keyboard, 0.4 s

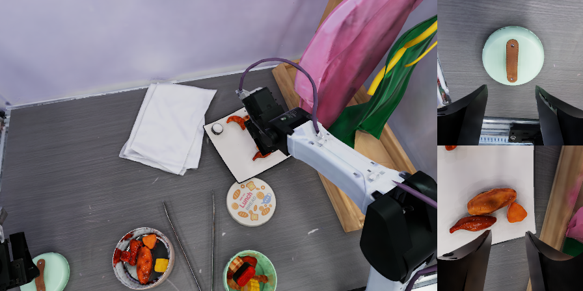R 161 693 347, 14 85 52, 86 -36 37, 43. L -428 667 10, -7 96 28, 96 -1 27, 57. Camera 769, 0 90 43, 100 0 0

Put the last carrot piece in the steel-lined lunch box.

R> r1 s1 x1
